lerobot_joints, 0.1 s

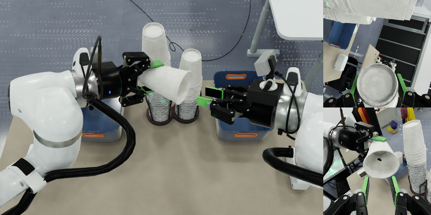R joints 54 -41 -19 -141 63 158 -59, 428 -102 452, 44 86 -26, 79 -51 -33, 44. L joints -43 -18 10 -124 -80 150 -11, 506 13 435, 40 -86 -32, 36 -17 92, 68. Camera 0 -4 1058, 55 1 -83, 0 -100 -2
{"right_j1.pos": 53.8, "right_j2.pos": -41.0, "right_j3.pos": -19.0, "right_j4.pos": -141.2, "right_j5.pos": 63.2, "right_j6.pos": 157.9, "right_j7.pos": -58.5, "right_grip.pos": 49, "left_j1.pos": -43.3, "left_j2.pos": -18.2, "left_j3.pos": 10.3, "left_j4.pos": -124.0, "left_j5.pos": -79.8, "left_j6.pos": 150.4, "left_j7.pos": -10.6, "left_grip.pos": 76}

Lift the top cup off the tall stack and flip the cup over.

{"right_j1.pos": 53.8, "right_j2.pos": -41.0, "right_j3.pos": -19.0, "right_j4.pos": -141.2, "right_j5.pos": 63.2, "right_j6.pos": 157.9, "right_j7.pos": -58.5, "right_grip.pos": 49, "left_j1.pos": -44.9, "left_j2.pos": -19.7, "left_j3.pos": 10.8, "left_j4.pos": -128.0, "left_j5.pos": -90.3, "left_j6.pos": 151.6, "left_j7.pos": -10.6, "left_grip.pos": 77}
